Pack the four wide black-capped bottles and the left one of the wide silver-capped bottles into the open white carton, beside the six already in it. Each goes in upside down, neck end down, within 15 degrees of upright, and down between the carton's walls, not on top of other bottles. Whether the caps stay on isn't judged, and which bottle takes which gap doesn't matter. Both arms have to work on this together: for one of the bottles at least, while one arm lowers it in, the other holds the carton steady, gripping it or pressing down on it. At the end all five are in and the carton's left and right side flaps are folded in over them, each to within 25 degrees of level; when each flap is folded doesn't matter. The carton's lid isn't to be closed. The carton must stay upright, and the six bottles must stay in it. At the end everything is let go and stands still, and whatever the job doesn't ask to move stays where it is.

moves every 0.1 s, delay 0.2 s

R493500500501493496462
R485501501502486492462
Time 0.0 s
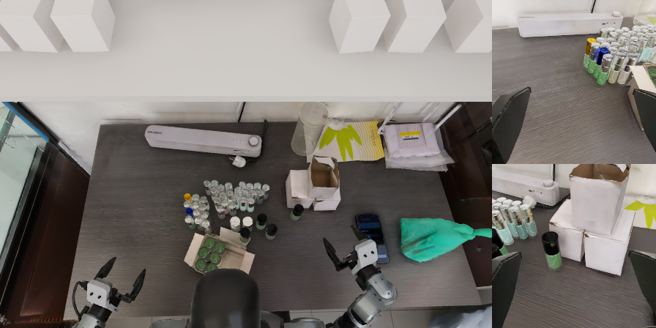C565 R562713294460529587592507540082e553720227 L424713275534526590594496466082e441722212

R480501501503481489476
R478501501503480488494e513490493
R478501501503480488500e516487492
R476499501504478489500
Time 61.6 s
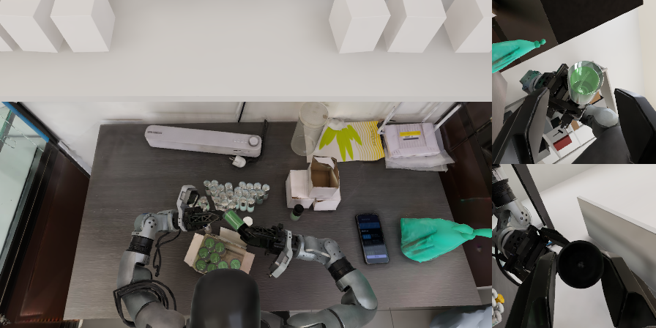C565 R497694290406468513535413535030e567701251 L486696302592461499463414465051e430705264

L511495501500499502493
L508495500500500500491
L506497500500500500494
L503499500e506505500
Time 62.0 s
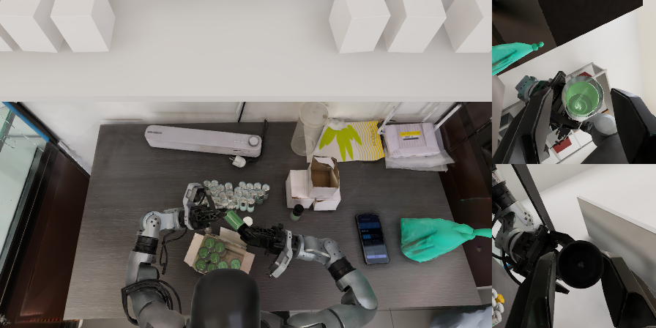C565 R497694290406468513535413536030e567701251 L491694302592461500463414464044e434708265

Le505505500
L500502500500500501460
L499504500499500502460
L499501500500500500471
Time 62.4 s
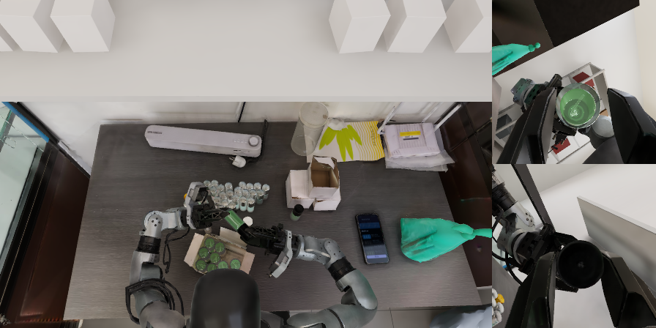C565 R497694289406467513535413536030e567701251 L492692302592460499462415464035e435709265

L499501500500500500471
L499501500500500500471
R501500501500500500514
R501500501500500500513
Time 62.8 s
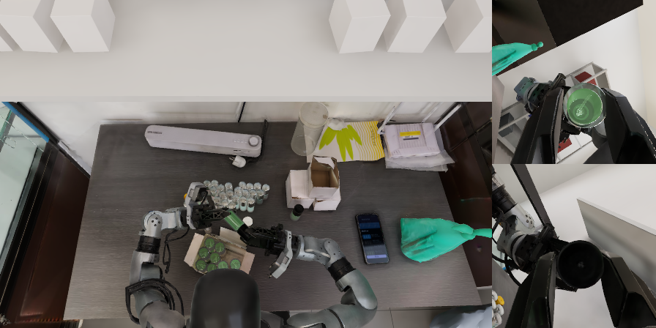C565 R497694289406467512535413536030e567701251 L492693302592461499463414464029e435709265

R500500501500500500511
R499499498
R499500498
R499500498
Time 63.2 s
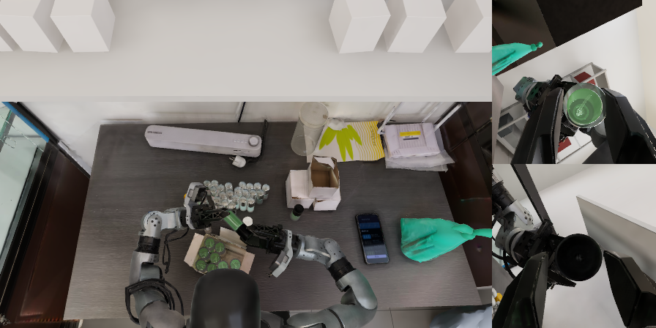C565 R498694290406467514535413536041e567701251 L491693302592460499463414464029e435709265

hold
R505502497499500500500
R510503495498501500500 L499500501
R515504495496502500500 L498500502
R516503495497503500500 L498499503
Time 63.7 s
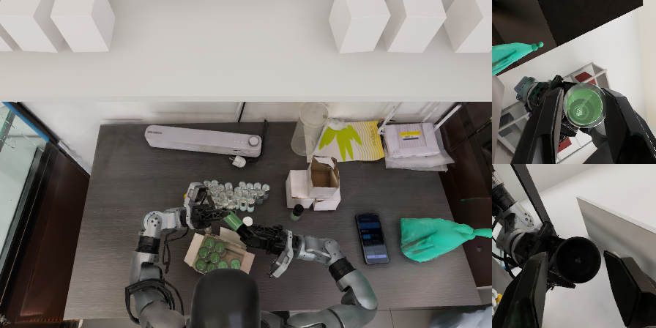C565 R499694289406467514535414536041e567701251 L491693303592461499463414464029e435709265

R515502495497503501500 L498499502
R514503499494504501500 L499501499505502503490
R514504502490505500500 L500503496509504504490
R514504506487507500500 L501505495512505506490
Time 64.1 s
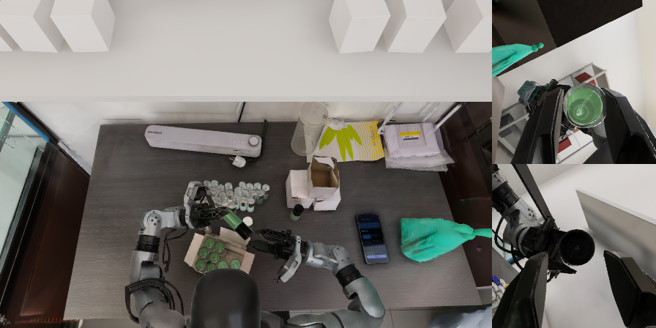C565 R504696288407469519536415539041e570699246 L491693303592461499463414464029e435708266

R513506508486508500500 L501507494513505506490
R512507509487508501500 L500507494513504507490
R513508509487508501500 L501506494514505506490
R513508510486508500500 L501505493514505506490
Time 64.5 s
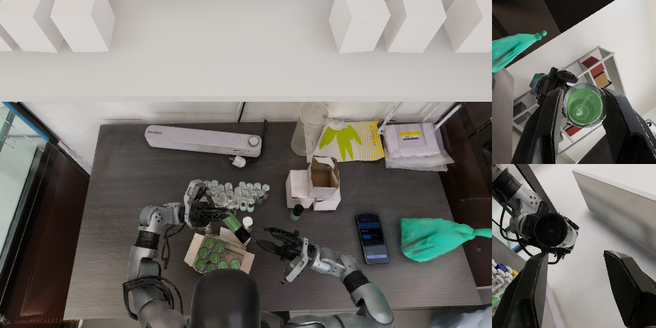C565 R509697290409472530540421547041e572695243 L491694302594467489466418454029e435705268

R512508510486507500500 L501506493514505506490
R512509510486507500500 L501506493514505506490
R512510510486508500500 L501504494514505506490
R512511510485508499500 L501505494514505506490
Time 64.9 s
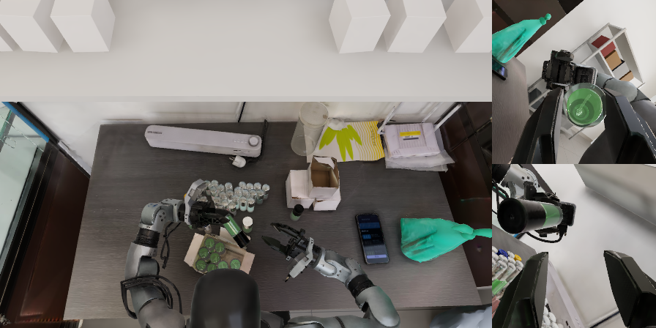C565 R513699293412477542545429555041e574691241 L491696299595476479469424444029e434703269

R512510510485508500500 L501505493514505506490
R512510510486508500500 L501505493514505506490
R512511510486508500500 L500504493515505507490
R512511510486508499500 L500504494515506507490
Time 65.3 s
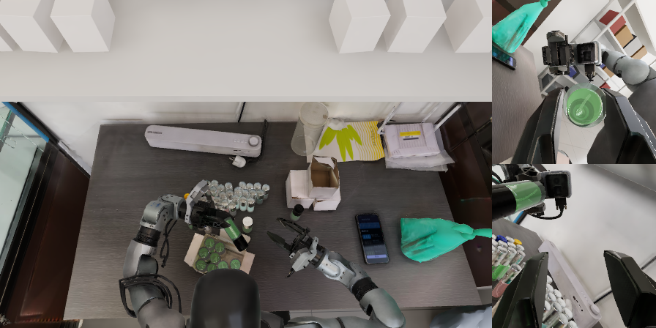C565 R517701297417484553550439561041e575687240 L491698297595487471470431434029e434701270

R512512510485508499500 L500504494514506506490
R512512510485508500500e501492496 L501505494514505506490
R512512509485508500500e501493496 L500505494514505506490
R512510510486508499500 L500504494515505506490
